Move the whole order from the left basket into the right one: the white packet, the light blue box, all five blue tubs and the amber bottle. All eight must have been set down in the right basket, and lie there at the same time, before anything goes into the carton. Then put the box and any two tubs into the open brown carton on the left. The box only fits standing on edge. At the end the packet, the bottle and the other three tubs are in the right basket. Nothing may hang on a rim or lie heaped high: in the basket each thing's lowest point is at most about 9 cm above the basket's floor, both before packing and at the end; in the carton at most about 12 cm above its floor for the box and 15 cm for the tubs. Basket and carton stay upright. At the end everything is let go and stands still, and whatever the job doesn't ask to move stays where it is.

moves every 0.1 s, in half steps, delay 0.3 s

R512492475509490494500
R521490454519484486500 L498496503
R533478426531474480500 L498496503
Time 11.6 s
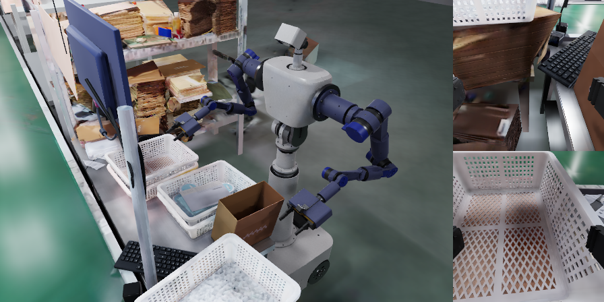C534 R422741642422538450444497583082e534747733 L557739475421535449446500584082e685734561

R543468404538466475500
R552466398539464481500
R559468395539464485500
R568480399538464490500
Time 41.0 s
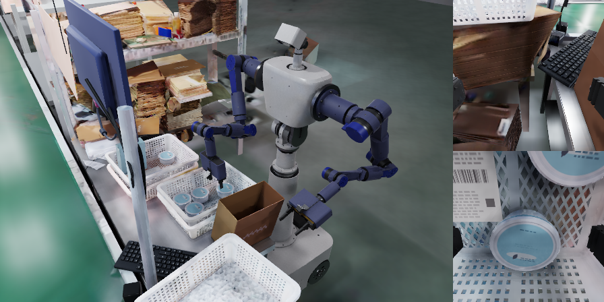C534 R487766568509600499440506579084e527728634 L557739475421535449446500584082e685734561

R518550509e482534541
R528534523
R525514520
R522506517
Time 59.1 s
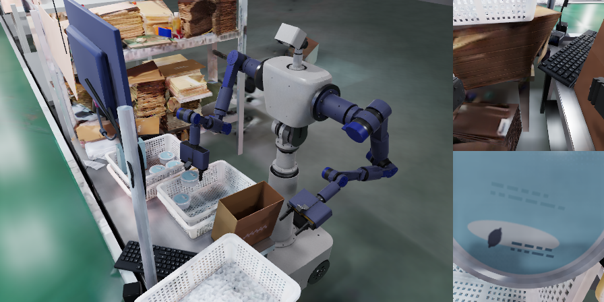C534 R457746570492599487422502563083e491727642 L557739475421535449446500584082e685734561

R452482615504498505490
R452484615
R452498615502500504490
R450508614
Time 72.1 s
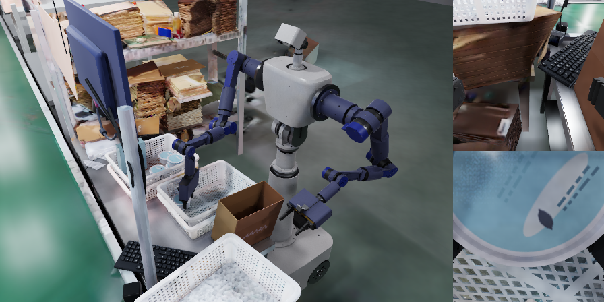C534 R451780552491600497528506596082e500720630 L557739475421535449446500584082e685734561

R492500502500500500483
R497500501499500502483
R500500500500500500484
R499500502500500500484
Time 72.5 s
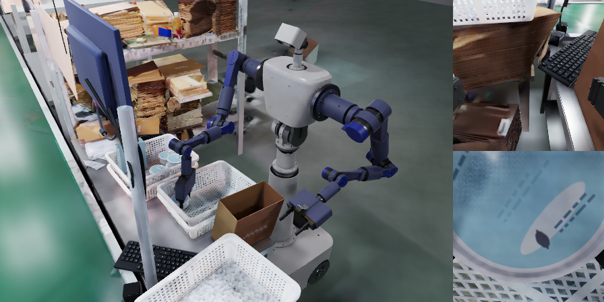C534 R449780553491600496528506596082e498720630 L557739475421535449446500584082e685734561

R500500500500500500484
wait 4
R499470502
R499442502
R502408497
R504380493
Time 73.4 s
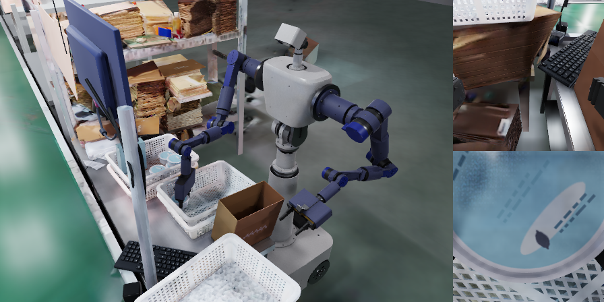C534 R449778554491600497528505596081e498719630 L557739475421535449446500584082e685734561

R500374500500504500490
R493376507499508502490
R466402540499530502490
R439428570502548501490
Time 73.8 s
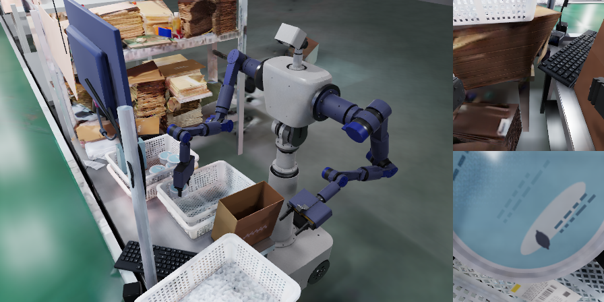C534 R449752554491600497530505595081e495713626 L557739475421535449446500584082e685734561

R423464586502556501490
R417490591501560503490
R416508596501560503490
R415516597502560501490
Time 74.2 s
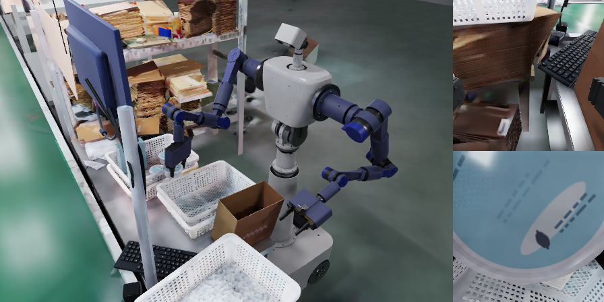C534 R438738565489599500557507582081e491710626 L557739475421535449446500584082e685734561

R421536592502552501490
R425550587501548503490
R452572557500528500490e505526518
R477590528501506498490e518530517
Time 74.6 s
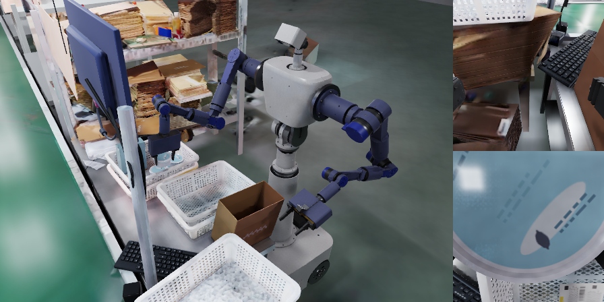C534 R420742586489599505587507549081e486714631 L557739475421535449446500584082e685734561

R491572511
R499548502
R500522500500500500514
R500506500
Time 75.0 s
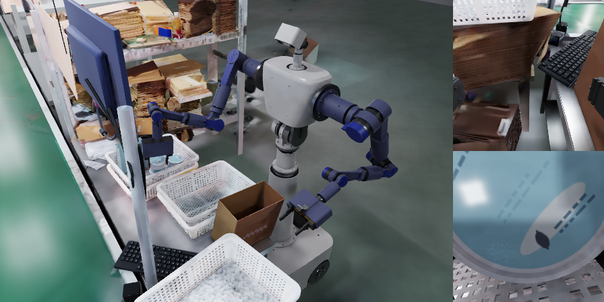C534 R413759594490599507592506538081e485719635 L557739475421535449446500584082e685734561

hold
hold
hold
hold
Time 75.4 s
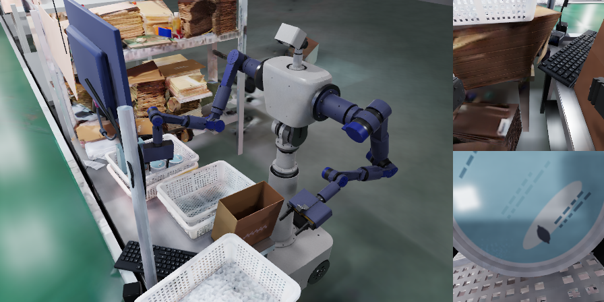C534 R412761594490599507592507538084e486720635 L557739475421535449446500584082e685734561

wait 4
R504474493500494500500
R508448484500486500500
R505414489502460501500
R501390496503440502500
R498382499503436502500
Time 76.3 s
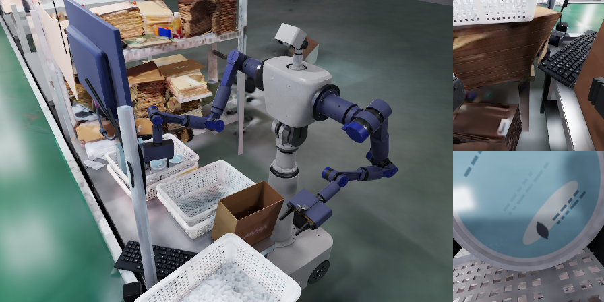C534 R413756593490599507591506542084e484718635 L557739475421535449446500584082e685734561

R501384503503434502500
R507408512503434502500
R513434521503434502500e480492508
R523464534503434502500e492514519
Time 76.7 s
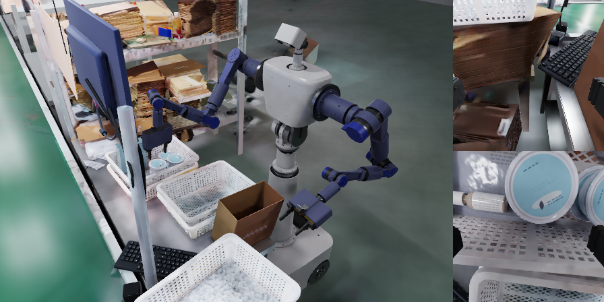C534 R414732593486599503559505581084e477714636 L557739475421535449446500584082e685734561

R531488540504434501500
R538516552504434501500
R544538561503434502500
R548562568503436502500
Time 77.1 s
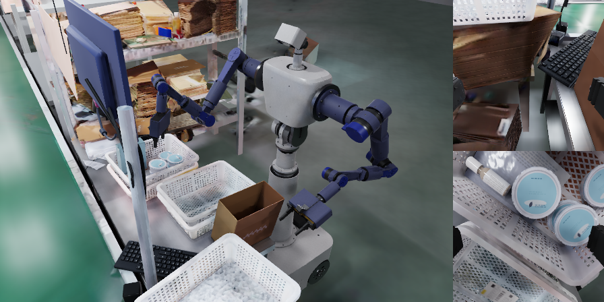C534 R418722599484599498510503599084e474716641 L557739475421535449446500584082e685734561

R555576573504434501500
R556580574504436501500e564578567
R559582573504438501500e546576601
R545568562504448501500
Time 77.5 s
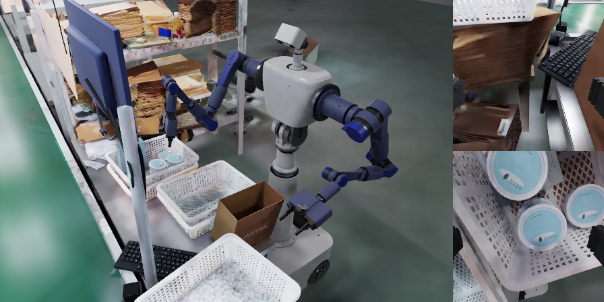C534 R428734613484599493458499591084e479730654 L557739475421535449446500584082e685734561

R534552549504462501500
R519526525503480499500
R504508508
hold
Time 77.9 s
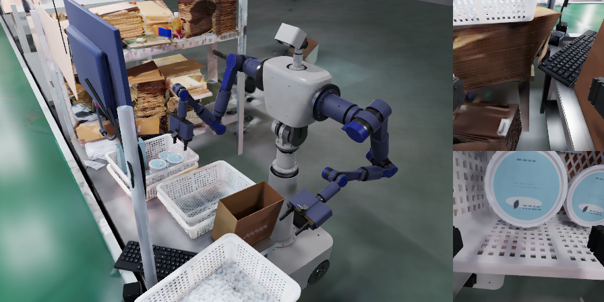C534 R439748626487599490426497567084e488742668 L557739475421535449446500584082e685734561

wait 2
R499528497
R498558496
R497568498
R493568496
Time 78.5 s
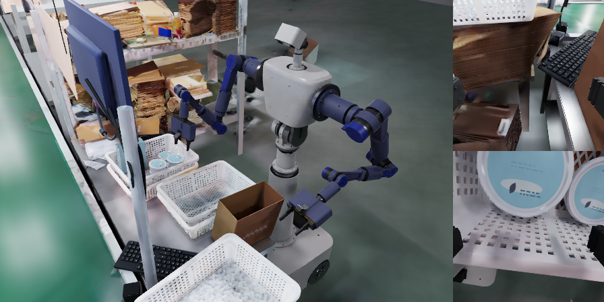C534 R439751627487599490425497566084e491744673 L557739475421535449446500584082e685734561

R487548487
R482528481
R482512481
R483502482
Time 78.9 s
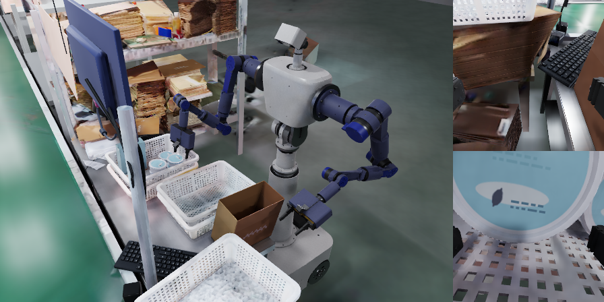C534 R436765625488599491425497566084e495747675 L557739475421535449446500584082e685734561

R487500484
R491500489
R494500494500500500481
R498500499500500500481
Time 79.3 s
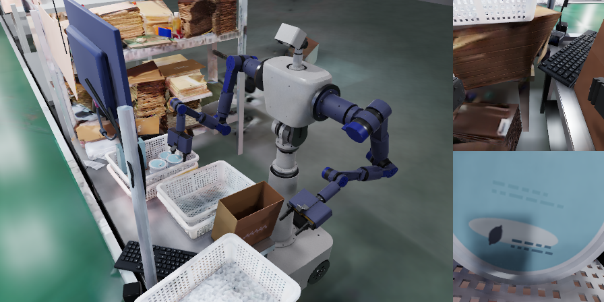C534 R433766621488599491425497566084e495746674 L557739475421535449446500584082e685734561

R500500500500500500482
R500500500500500500482
R500500500500500500482
hold
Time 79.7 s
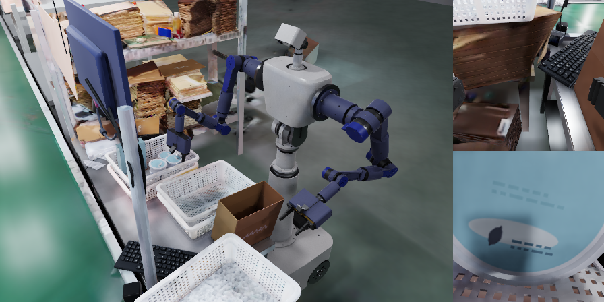C534 R433766621488599490425497566083e493745672 L557739475421535449446500584082e687733555

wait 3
R503472499 L491488506497514498500
R507446497 L479476513492528497500
R514414483 L474466517488540497500
R523392470 L469460520487546494500
R552412455497508501490 L468460522488546492500
R580438445497516498490 L468460522486546493500
R598470443496520495490 L469460525485546490500
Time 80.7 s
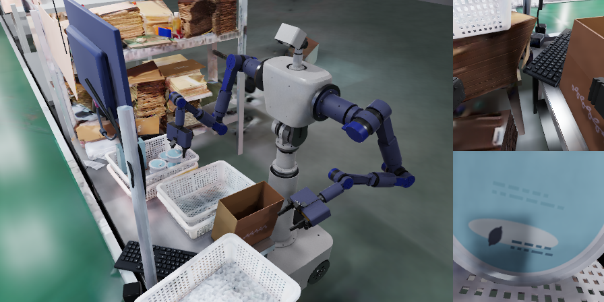C534 R438747616488599491426497567083e494740661 L551732479410535473474507596082e696726523

R616494435493524493490 L469462528486546488500
R613510443496522495490 L468462529486546486500
R611516447496524495490e628490468 L466462530484546484500
R606526446496524495490e635486478 L463460530482544483500
